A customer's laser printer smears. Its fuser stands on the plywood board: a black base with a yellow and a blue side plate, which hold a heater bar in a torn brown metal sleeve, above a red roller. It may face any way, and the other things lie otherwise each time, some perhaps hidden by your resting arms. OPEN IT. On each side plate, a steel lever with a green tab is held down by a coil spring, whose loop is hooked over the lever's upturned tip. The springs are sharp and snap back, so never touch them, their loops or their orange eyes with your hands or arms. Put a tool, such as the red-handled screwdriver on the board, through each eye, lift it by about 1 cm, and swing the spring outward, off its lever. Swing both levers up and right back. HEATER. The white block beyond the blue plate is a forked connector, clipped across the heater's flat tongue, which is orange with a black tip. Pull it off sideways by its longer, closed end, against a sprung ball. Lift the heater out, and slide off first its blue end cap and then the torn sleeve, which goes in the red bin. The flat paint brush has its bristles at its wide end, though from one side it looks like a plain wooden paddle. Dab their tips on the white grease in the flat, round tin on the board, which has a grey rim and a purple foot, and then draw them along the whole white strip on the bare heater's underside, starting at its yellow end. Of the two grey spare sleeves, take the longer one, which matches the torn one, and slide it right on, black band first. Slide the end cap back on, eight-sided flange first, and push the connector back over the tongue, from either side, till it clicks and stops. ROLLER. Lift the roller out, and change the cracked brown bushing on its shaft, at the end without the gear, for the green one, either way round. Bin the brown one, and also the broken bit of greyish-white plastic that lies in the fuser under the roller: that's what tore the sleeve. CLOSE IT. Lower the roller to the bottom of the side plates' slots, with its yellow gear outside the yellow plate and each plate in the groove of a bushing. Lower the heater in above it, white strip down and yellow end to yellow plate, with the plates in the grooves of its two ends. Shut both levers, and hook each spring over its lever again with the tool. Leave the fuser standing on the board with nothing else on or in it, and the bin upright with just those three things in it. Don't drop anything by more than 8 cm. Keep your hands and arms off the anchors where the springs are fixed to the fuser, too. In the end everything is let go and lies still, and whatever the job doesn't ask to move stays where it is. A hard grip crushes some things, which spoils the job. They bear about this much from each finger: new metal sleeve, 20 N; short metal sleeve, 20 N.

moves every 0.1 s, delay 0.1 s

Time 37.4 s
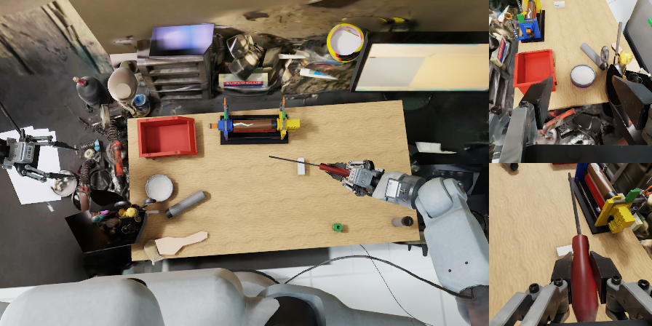C581 R556794301434565537526474593020e597688204 L398764294582557492491498400060e326711210

R551489549509505492490
R541492545508505492490
R530494541508505492490e499508509
R507499531505503494490e498516501
